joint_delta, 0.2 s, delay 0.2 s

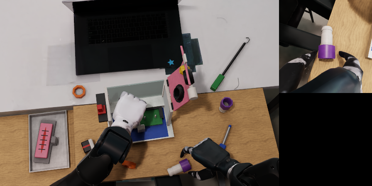R joints -73 -49 132 -23 19 20 -48, 319 -142 24, -15 50 -86, 92 39 6, 46, tips 10 88 164, 12 153 179, -5 100 117, -19 108 113, -38 117 111. L joints -39 7 -34 -8 81 14 -64, 467 12 72, 15 2 -99, 82 -56 11, 2, tips 11 110 156, 11 142 157, 26 112 111, 34 109 111, 57 108 108. Camera 117 6 1117, 37 -1 -93, -3 -100 0

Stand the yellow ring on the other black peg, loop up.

R512509497508497502491505t500501500i500500500 L520490511513515478519498t500500500i500500500
